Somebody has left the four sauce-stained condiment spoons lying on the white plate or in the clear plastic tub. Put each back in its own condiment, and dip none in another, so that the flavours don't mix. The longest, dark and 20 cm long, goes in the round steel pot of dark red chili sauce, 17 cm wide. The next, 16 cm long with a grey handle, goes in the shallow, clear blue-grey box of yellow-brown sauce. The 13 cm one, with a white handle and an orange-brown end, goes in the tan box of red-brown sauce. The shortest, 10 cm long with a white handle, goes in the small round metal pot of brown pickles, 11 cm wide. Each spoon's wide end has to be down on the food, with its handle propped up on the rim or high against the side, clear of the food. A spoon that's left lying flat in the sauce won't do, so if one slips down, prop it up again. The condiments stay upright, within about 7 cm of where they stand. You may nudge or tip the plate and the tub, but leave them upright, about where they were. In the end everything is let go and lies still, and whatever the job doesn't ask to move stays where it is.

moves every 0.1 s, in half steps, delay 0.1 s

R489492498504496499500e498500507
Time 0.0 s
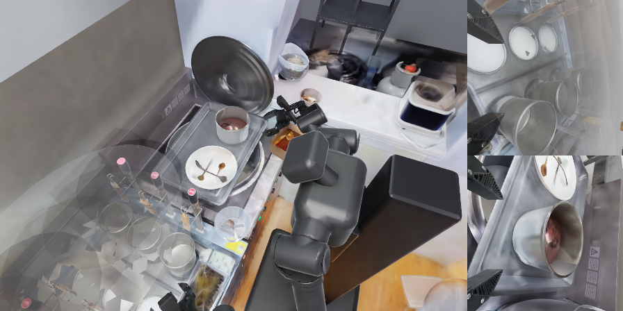C553 R534766500420560508510500599108e618755424 L437766300445559559573500568108e552749265

R457468492516484501500e491498524
R414434482530466500500e481492552
R379406466546450498500e470486577
R358388444560440497500e462476593
R356384418571432494500e460464603
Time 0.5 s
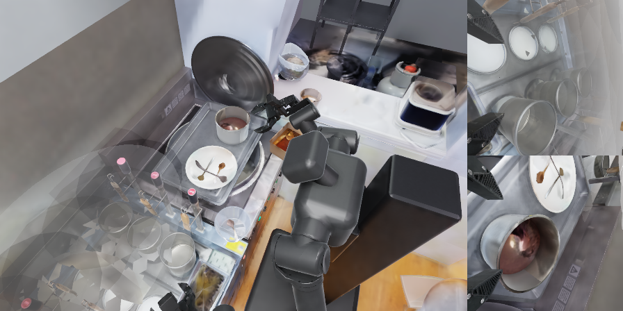C553 R516752496420559502484475596108e615753435 L437766300445559559573500568108e552749265

R368394397578426491500e459452608
R390412387585426486500e459438608
R419440386586428481500e464426605
R446468395585432476500e469416596
R473494418584440475500e478412584
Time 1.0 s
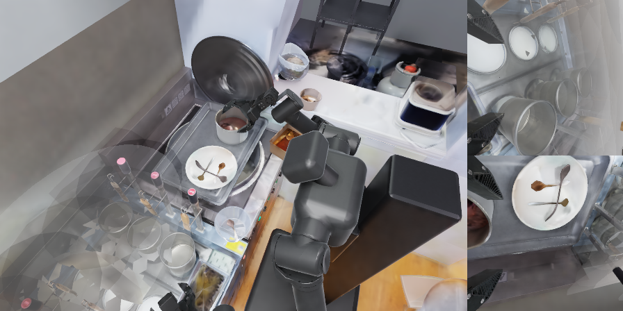C553 R489731470428569499434432531108e606739460 L437766300445559559573500568108e552749265

R495514444578450474500e487414570
R513526468567458472500e494420555
R520528487555468474500e498432541
R520522500541478482500e502446529
R514514502524486489500e504468515
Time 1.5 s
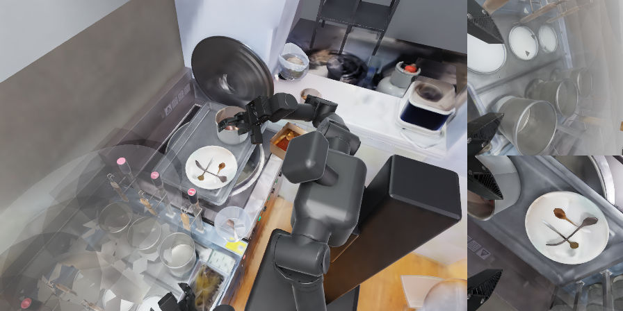C553 R489735460442579519421450466108e603721475 L437766300445559559573500568108e552749265

R506506501511494494500e502486506
hold
hold
hold
hold
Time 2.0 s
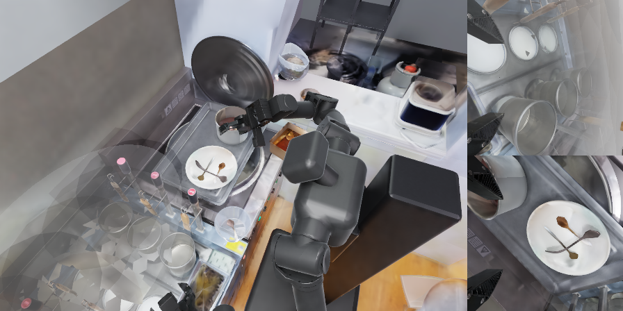C553 R490737460444579522421456458108e602717476 L437766300445559559573500568108e552749265

R497506500e497502500
R486518491499494496500e483508498
R470536477498486491500e462514496
R455550464499480486500e441518494
R444560449502472483500e422516493
R438564437507466482500e408510491
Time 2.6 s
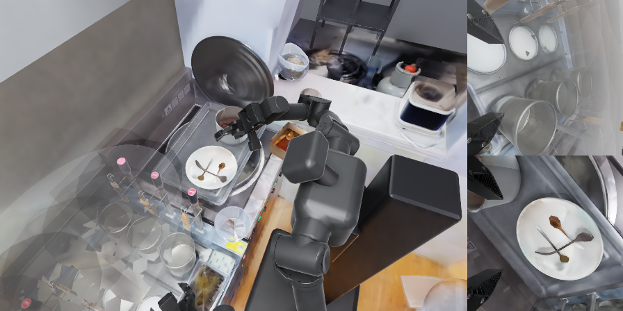C553 R484745455448584517422462449108e594719476 L437766300445559559573500568108e552749265

R437564430512462479500e399500488
R442560429516458478500e392488486
R449550438522458479500e398476484
R458542454526462481500e408468484
R467532470525468484500e424466485
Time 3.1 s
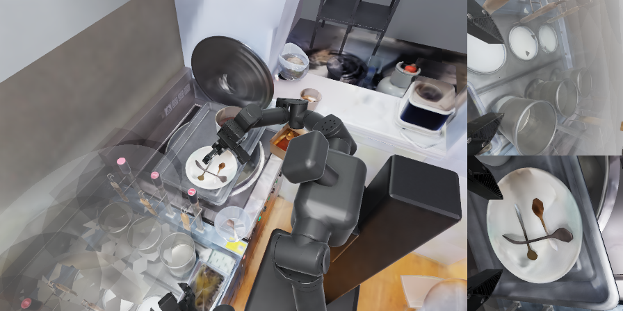C553 R471761440460591513440485422108e571718473 L437766300445559559573500568108e552749265

R476522485522476489500e443470488
R486510495515486494500e464478492
R493502498506494498500e485490496
hold
hold
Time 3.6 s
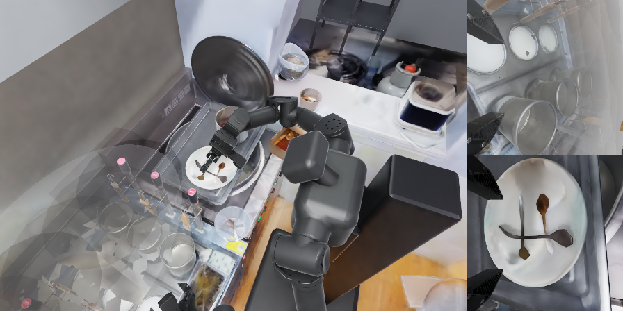C553 R467765437464591520451500413108e560713470 L437766300445559559573500568108e552749265

hold
hold
R501518494500498500460
R504538492500494497460
R508548494499496496460
R506542498500500497460
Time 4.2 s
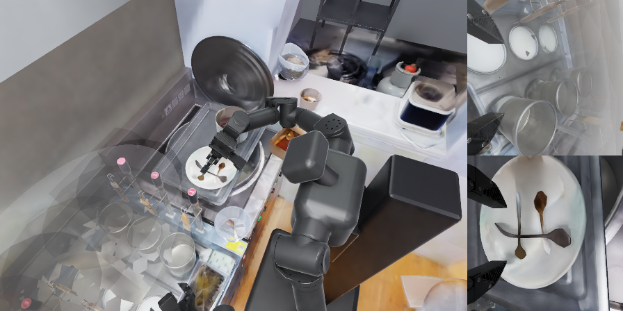C553 R467769436464591519453500412080e561714470 L437766300445559559573500568108e552749265

R503534498500500500460
R502522496500500500461
R503518500499500498474e501496502
R502516499499500498487e500494503
R502514503500500500495
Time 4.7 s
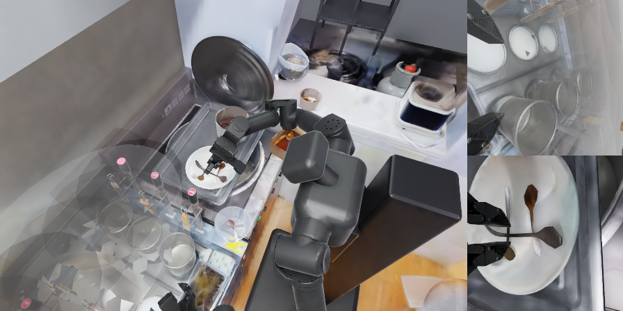C553 R468776435464592519454500411025e561716469 L437766300445559559573500568108e552749265

R501512504
R502514503
R503516500
R503516500
R501510502
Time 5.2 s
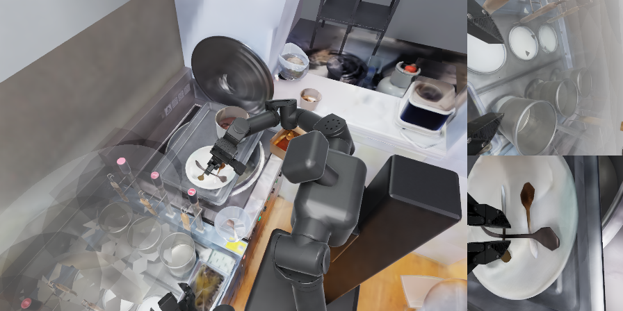C553 R468778436464591519454500411023e562716470 L437766300445559559573500568108e552749265

R503506500500502500477
R502504499500502500477
R503504498499500498485
R502502499500500497491
R502502499502500499491
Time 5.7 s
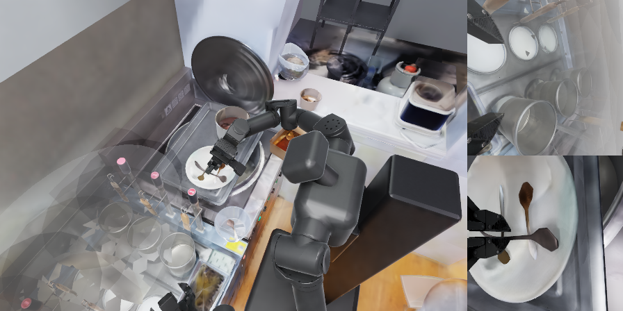C553 R468779436464591519453500412010e562716469 L437766300445559559573500568108e552749265

R502502499500500500491
hold
hold
hold
R502490499
R502478499
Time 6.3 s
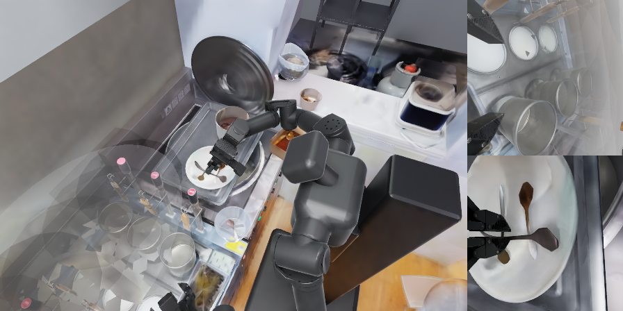C553 R468779436464592519453500412010e561716469 L437766300445559559573500568108e552749265

R501460504
R498446511500502503491
R506432521499508506491
R516424531498514507491
R510450523498510507491
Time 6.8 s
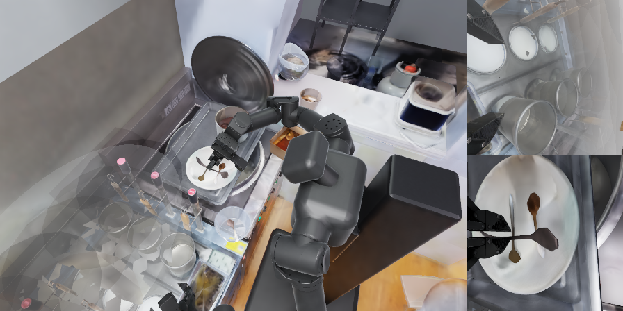C553 R470769437465592518450499413010e563713471 L437766300445559559573500568108e552749265

R498478511
R497494502
R497496502
R497496502
R497496502
R498496501
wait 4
R501490534506508501491e508490507
R511466622521528504491e532464526
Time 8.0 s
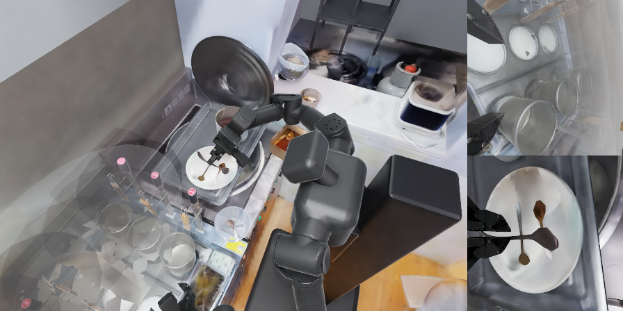C553 R471764440464591520447497415010e567710474 L437766300445559559573500568108e552749265

R534428722534552509491e565436544
R569390778541568514491e594418549
R598370774540574517491e606418541
R608380724534564515491e596432525
R582420636520542510491e566458511
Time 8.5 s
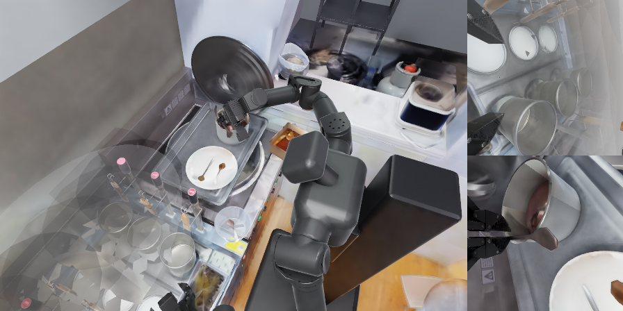C553 R486742496476576561412510453010e583697482 L437766300445559559573500568108e552749265

R539466556509518506491e531482504
R507494510
hold
hold
hold
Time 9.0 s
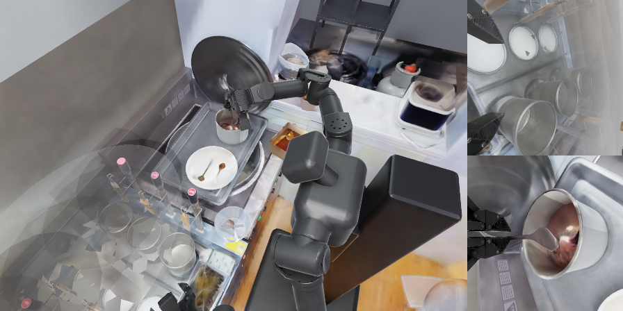C553 R493735508482571568407509466010e590692484 L437766300445559559573500568108e552749265

R508516514507504502491
R516532525516508505491
R518556517515508504491
R511564504508506501491
R507564500
R502562496
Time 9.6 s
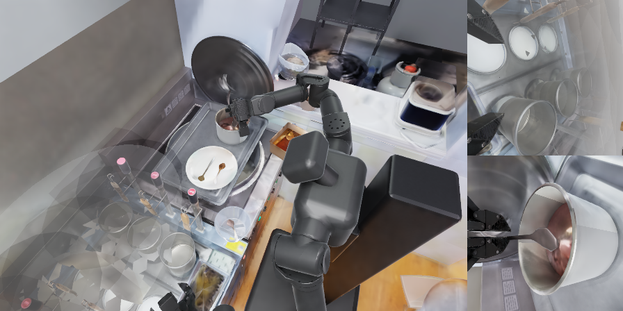C553 R495743512483562576404508472010e592696483 L437766300445559559573500568108e552749265

R503558498
R503550498
R504540499
R503524500
R502522499
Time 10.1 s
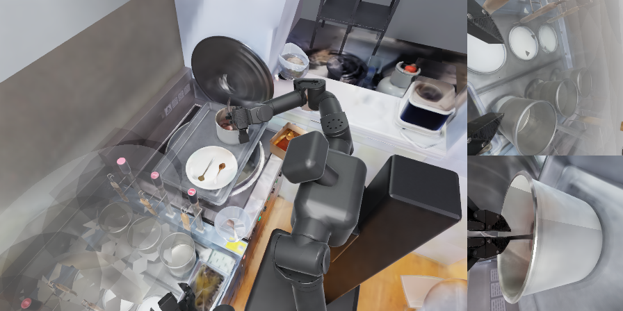C553 R495754512483563576404508472010e591699483 L437766300445559559573500568108e552749265

R500520500
R502522499e496496501
R502518499e496494501
R500512500
R500512500
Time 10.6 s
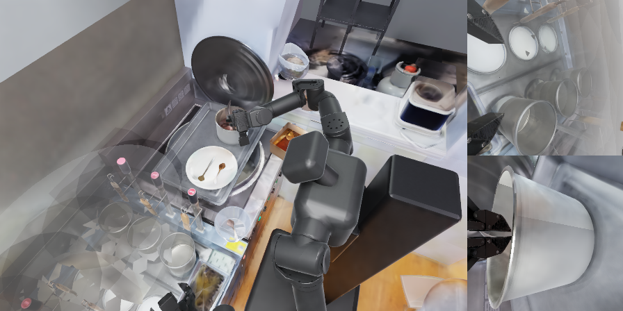C553 R496759512483563576404509472010e590699483 L437766300445559559573500568108e552749265

R500514500
R500514500
R502510499
R502506499
hold
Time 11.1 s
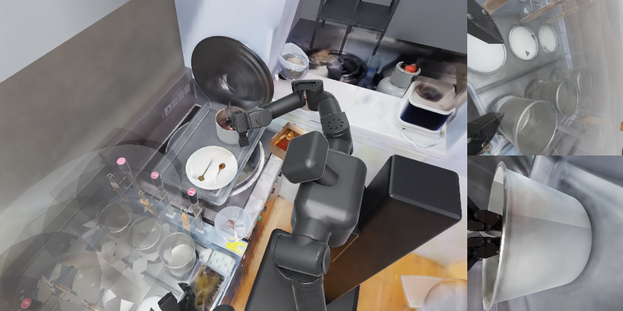C553 R495761512483563576404508472010e590700482 L437766300445559559573500568108e552749265

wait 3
R500502500500500500514
R500500500500500500514
R500500500500500500511
R500500500500500500505
hold
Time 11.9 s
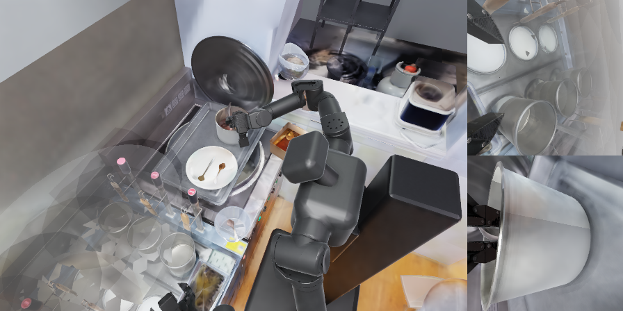C553 R495761512483563576404508472021e590700482 L437766300445559559573500568108e552749265

hold
hold
R503488488
R505476474
R506470465488504504500
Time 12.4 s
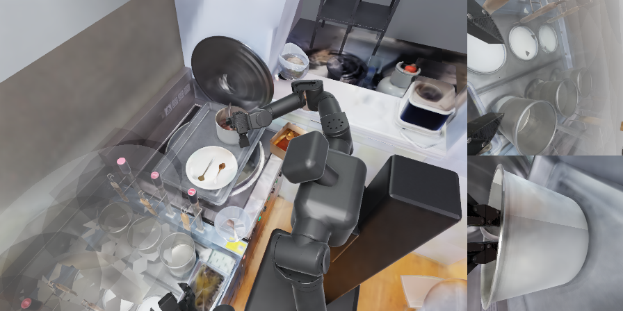C553 R496760510484563576404509472022e590700483 L437766300445559559573500568108e552749265

R509468466475510506500
R508466474469512508500
R503468478467512510500
R499468478468512511500
R496466478467512512500
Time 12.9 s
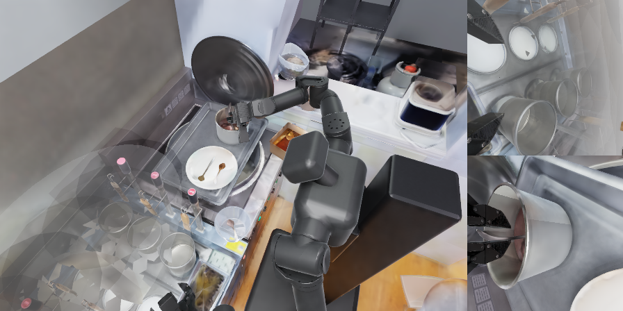C553 R498755501486579559402498479022e593696483 L437766300445559559573500568108e552749265

R495464474467510512500
R494458475467510512500
R494456472465510514500
R492454473466510515500
R495468486482506509500
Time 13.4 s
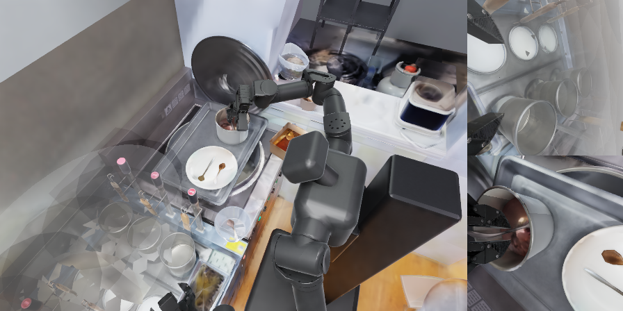C553 R497748493482592535402485489022e596692484 L437766300445559559573500568108e552749265

R498486501
R500496503
hold
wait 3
R493504488496502501500e494500499
R471514454485502504500e476504501
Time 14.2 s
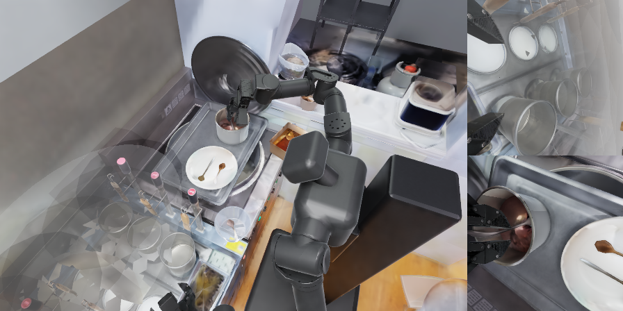C553 R496744492480594528402481494022e597691484 L437766300445559559573500568108e552749265

R442526409470502507500e452506499
R424532372462504506500e428502497
R421536352460508503500e410496493
R430538343462512496500e399486486
R451542354470516487500e393474478
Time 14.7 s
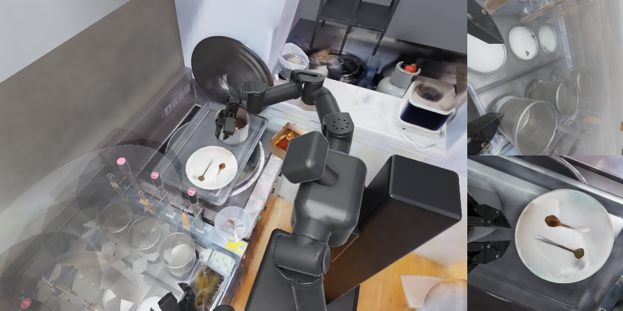C553 R481752463477597500403477507022e582691482 L437766300445559559573500568108e552749265

R472544379484518482500e394462469
R493546410496522478500e404456465
R512542443506522478500e416452461
R522534473514518479500e432454463
R524524495515514484500e452462469
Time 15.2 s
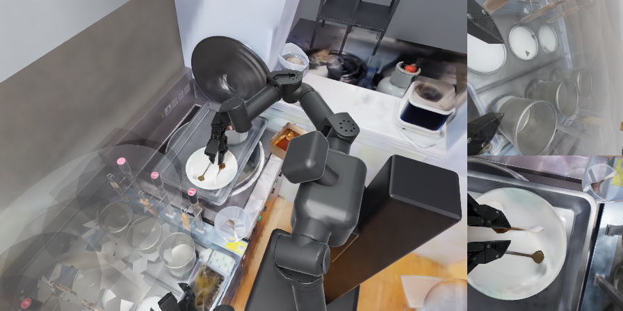C553 R478763439492599491404494526022e560683476 L437766300445559559573500568108e552749265

R515512504510508490500e470476480
R506504505506504495500e488490491
hold
hold
hold
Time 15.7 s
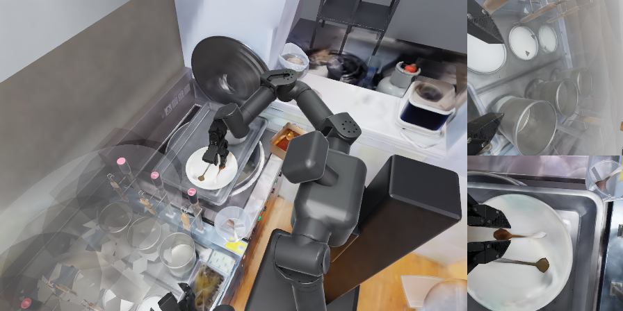C553 R481766439500600499406500533022e553678471 L437766300445559559573500568108e552749265

hold
R498522494
R498546487
R502556486
R503548490
R500538493
